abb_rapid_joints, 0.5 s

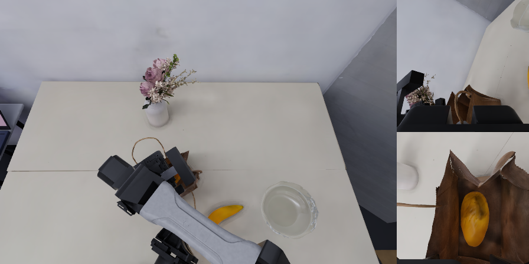R joints 55 126 122 -72 26 111, 315 139 123, 47 -8 -88, -76 -54 -36, 73. L joints -69 58 8 46 -40 61, 222 54 150, 87 -49 -5, -26 -37 -89, 2. Camera 150 -1 751, 47 0 -88, -1 -100 0
T_ROB_R: MoveAbsJ [55.1,126.5,121.8,-71.8,25.7,110.6], vmax, fine, tool0;
T_ROB_R: g_MoveTo 73.5;
T_ROB_L: MoveAbsJ [-69.1,57.7,8.2,45.7,-40.1,60.7], vmax, fine, tool0;
T_ROB_L: g_MoveTo 1.9;

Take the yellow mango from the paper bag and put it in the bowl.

T_ROB_R: MoveAbsJ [54.8,127.3,123.2,-76.3,26.7,112.9], vmax, fine, tool0;
T_ROB_R: g_MoveTo 46.7;
T_ROB_L: MoveAbsJ [-69.1,57.5,8.2,45.3,-39.7,60.6], vmax, fine, tool0;
T_ROB_L: g_MoveTo 0.0;
